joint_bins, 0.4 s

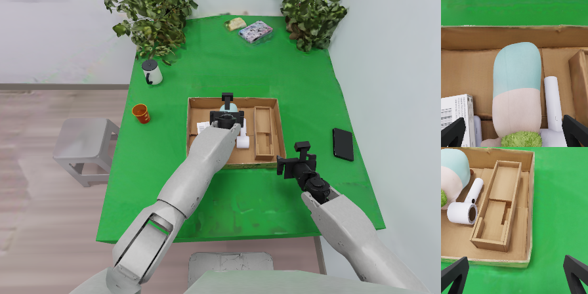R joints 14 -29 21 105 -33 -23 -21, 497 -203 197, 81 8 -58, 10 -99 0, 89. L joints 19 7 -33 -70 39 34 -32, 691 32 177, 68 -3 -73, -4 -100 1, 89. Torso joints -65. Base. Head 0 63. Camera 161 60 946, 45 0 -89, 0 -100 0

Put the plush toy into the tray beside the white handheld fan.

128 128 128 128 128 128 128 255 99 147 128 81 128 127 116 255 128 128 128 128 128 128
